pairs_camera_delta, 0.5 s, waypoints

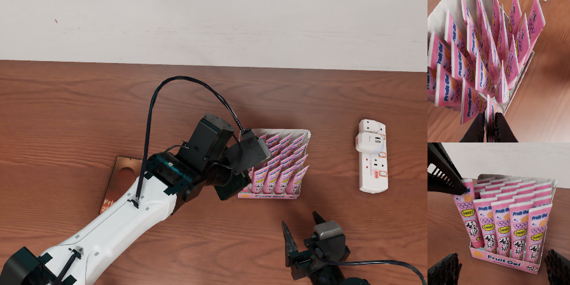R 170 159 690, -28 -74 61, 96 -26 12, 65. L 67 56 751, 61 6 79, 42 82 -38, 6. Camera 878, 0 -44 -90

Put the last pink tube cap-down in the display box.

R: grip=+1 | L: position x=+3 y=+3 z=+12 rotation rx=-0.8 ry=-0.5 rz=+0.7 grip=-6
